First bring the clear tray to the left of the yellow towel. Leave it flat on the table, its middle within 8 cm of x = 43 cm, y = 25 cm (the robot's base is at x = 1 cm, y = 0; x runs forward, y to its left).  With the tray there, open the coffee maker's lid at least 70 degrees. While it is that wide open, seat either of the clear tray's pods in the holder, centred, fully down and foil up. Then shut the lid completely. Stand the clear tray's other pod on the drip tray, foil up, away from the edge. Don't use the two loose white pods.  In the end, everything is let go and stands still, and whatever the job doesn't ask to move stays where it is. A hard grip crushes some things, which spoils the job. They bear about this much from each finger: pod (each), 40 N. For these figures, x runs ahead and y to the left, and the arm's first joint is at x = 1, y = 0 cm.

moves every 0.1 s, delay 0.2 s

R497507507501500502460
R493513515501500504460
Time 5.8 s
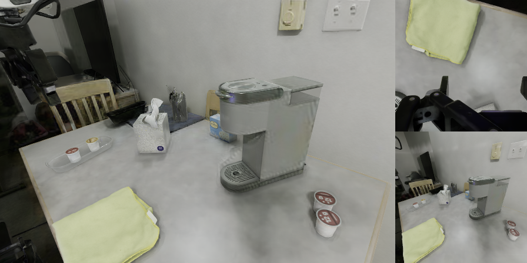C527 R417535354512599499415511551088e358439250

R488522526502500507460
R484529534503500509460
R484530537503500509467
R484531540503500510476
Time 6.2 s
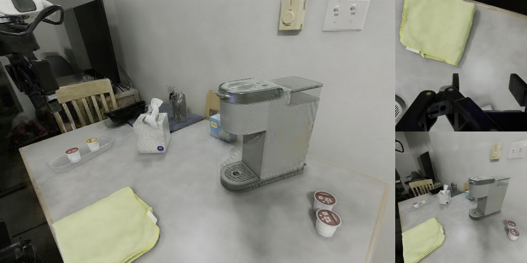C527 R415539356508600500414507551060e360438253

R484530543503500510486
R484530544504500510500
R484530545504500511500
R484531545504500511500
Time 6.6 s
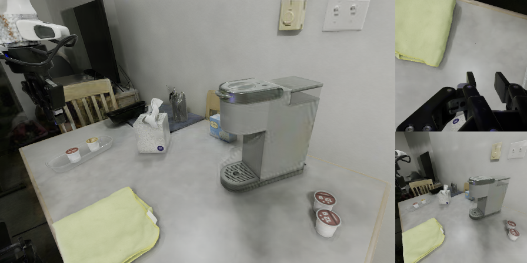C527 R410548365500600502414499552031e367435263

R484530544503499511500
R485531545503499510500
R485531545503499509500
R485531545504499508500
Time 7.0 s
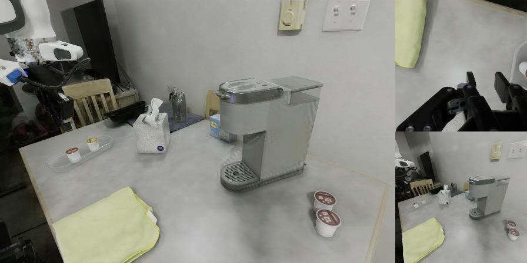C527 R405557375490599505416489552031e374435275

R484532545504499508500
R484532545503499507500
R485532545503499506500
R485532546503499506500
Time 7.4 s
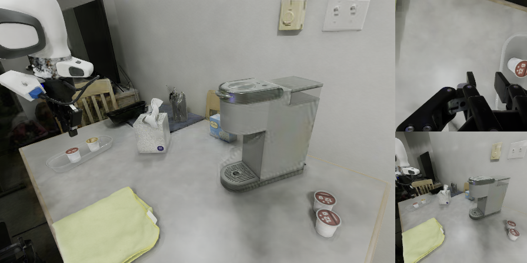C527 R400567386482598507417481552031e381436287

R484532546503499506500
R485532546503499506500
R486530543503499506500
R488527539503499506500
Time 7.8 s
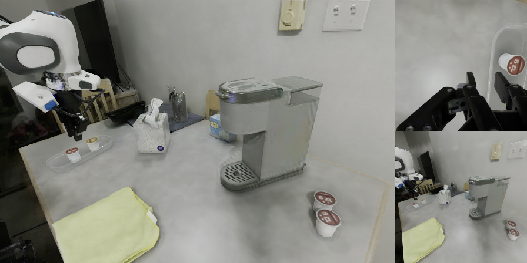C527 R395576396477597508418476552031e386441300

R490522534503499505500
R492518530503500504500
R493513526503500503500
R495508521503500502500
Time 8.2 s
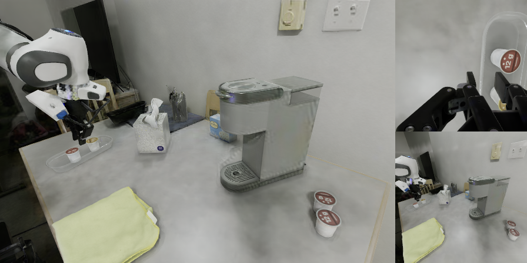C527 R392584404472596508419472552031e391446310

R496506518503499502500
R496505516503499501500
R496505516503499501500
R496506515503500501500
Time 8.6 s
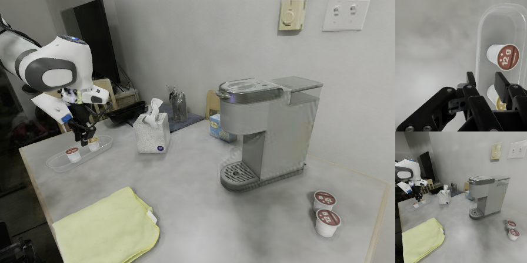C527 R390587408470595509420470552031e392449314

R496506515503500501500
R496506514503500501500
R497503512
R498501511
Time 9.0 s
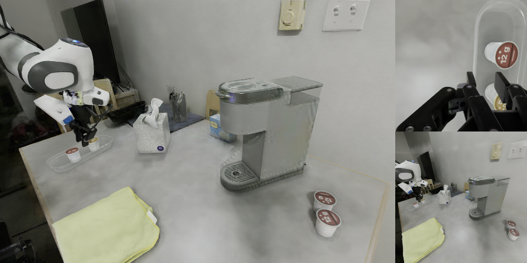C527 R389589410470595510420469552031e393450316

R499500509
R499499508
R499499508
R499499507
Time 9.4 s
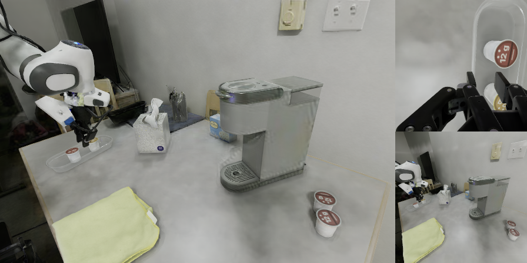C527 R389590411469595510420469552031e393451317

R499499506
R500500504
R500500502
hold
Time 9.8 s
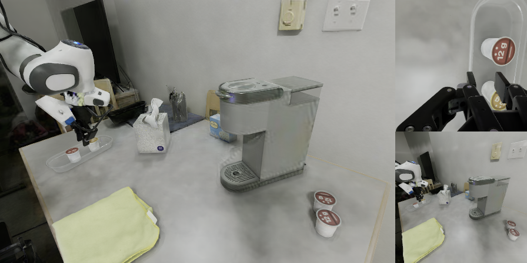C527 R389589413469594512420468551031e393451317

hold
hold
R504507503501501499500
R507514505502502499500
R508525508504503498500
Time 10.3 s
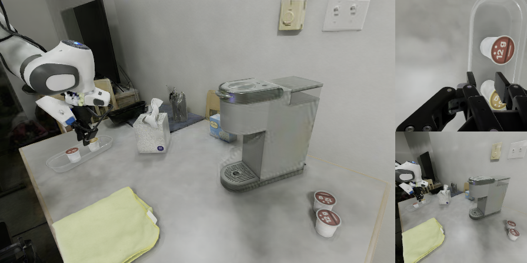C527 R389590413469594512420467551031e394452318

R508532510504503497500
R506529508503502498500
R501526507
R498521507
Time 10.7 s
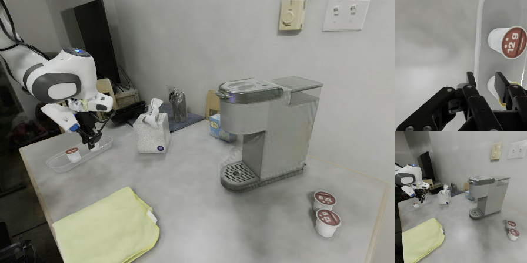C527 R391596415472595516421467552031e395455321

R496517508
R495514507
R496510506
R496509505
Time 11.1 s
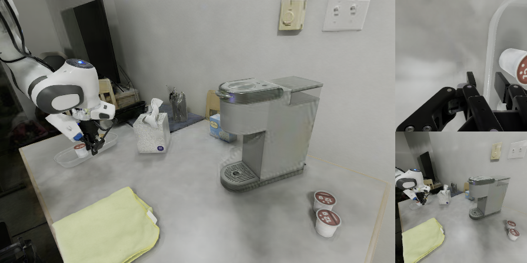C527 R391603417473595517421468552031e397459325

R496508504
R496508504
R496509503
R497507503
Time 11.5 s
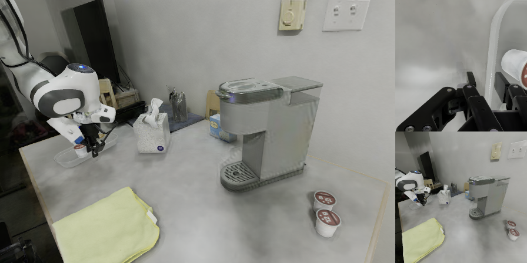C527 R390606418473595517421468552031e397461328

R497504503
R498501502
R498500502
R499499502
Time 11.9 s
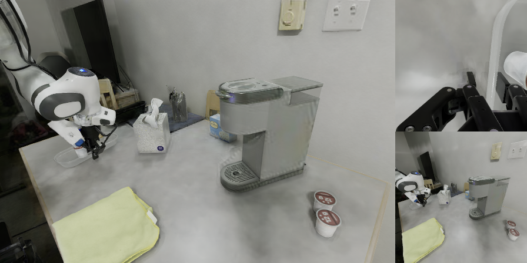C527 R390608418473595517421468552031e397463329

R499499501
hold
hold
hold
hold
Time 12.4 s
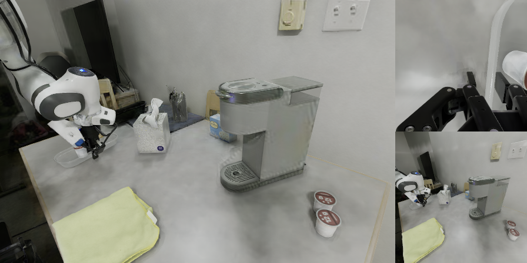C527 R389608418472595518421467552031e397463329

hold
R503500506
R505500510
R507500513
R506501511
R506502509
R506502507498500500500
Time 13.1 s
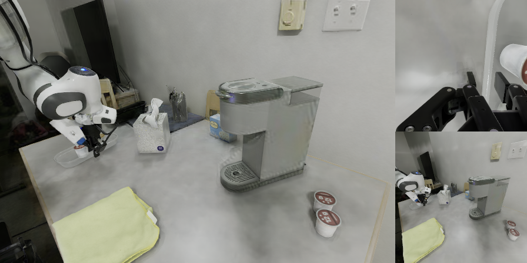C527 R390607421472594519421466552031e398464330

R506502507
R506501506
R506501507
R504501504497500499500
